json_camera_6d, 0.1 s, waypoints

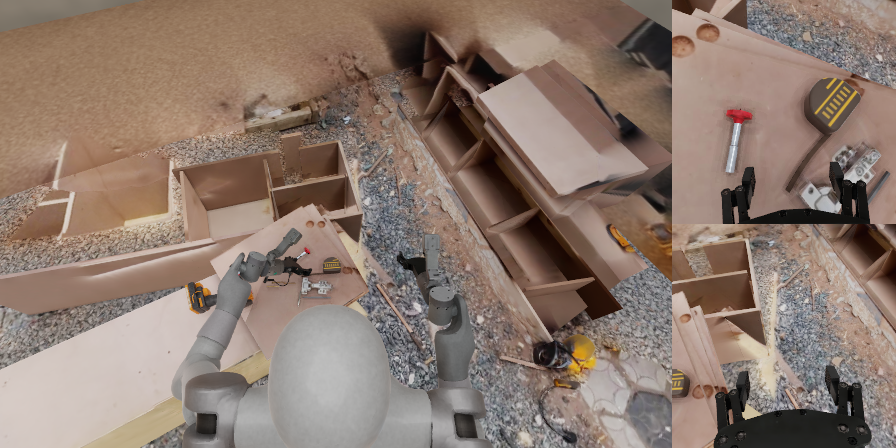R 249 98 1101, -6 -44 90, 100 -7 4, 70. L -129 156 1293, 51 7 86, 75 46 -48, 70. Camera 1272, 1 -50 -87
{"right": {"position": [0.249, 0.098, 1.101], "rotation": [-0.048, -0.896, -0.441, 0.997, -0.071, 0.037], "gripper": 0.070}, "left": {"position": [-0.129, 0.156, 1.293], "rotation": [0.429, -0.885, -0.182, 0.745, 0.461, -0.482], "gripper": 0.070}}

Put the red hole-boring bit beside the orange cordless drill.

{"right": {"position": [0.249, 0.098, 1.101], "rotation": [-0.048, -0.896, -0.441, 0.997, -0.071, 0.037], "gripper": 0.070}, "left": {"position": [-0.117, 0.153, 1.314], "rotation": [0.560, -0.818, -0.134, 0.718, 0.559, -0.415], "gripper": 0.070}}
